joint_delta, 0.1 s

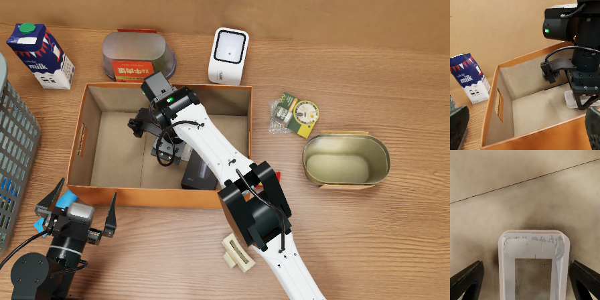R joints 39 152 136 -64 -8 -37, 414 110 27, 5 21 -98, 97 -23 0, 73. L joints 2 1 1 -5 9 19, 242 230 189, 99 -13 -10, -15 -95 -28, 94. Camera 64 -44 923, 36 2 -93, 6 -100 0

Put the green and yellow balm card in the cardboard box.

R484418490470503589501
